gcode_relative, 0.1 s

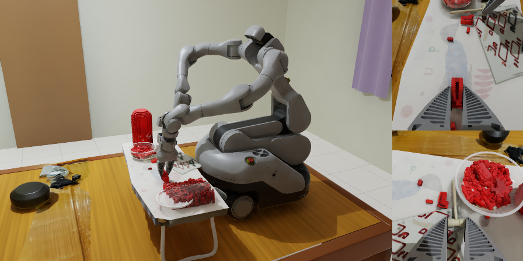R 526 -130 35, 39 4 -92, 10 -99 0, 38. L 585 144 41, 4 -34 -94, -99 -13 1, 25. Camera 958 1697 854, -31 -89 -34, -94 33 0

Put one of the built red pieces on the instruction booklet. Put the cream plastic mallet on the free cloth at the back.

T1 G91 G1 X-1.6 Y5.9 Z10.9 A0.0 B0.0 C0.0 S29.6
T2 G91 G1 X-0.1 Y-0.4 Z11.0 A0.0 B0.0 C0.0 S15.7
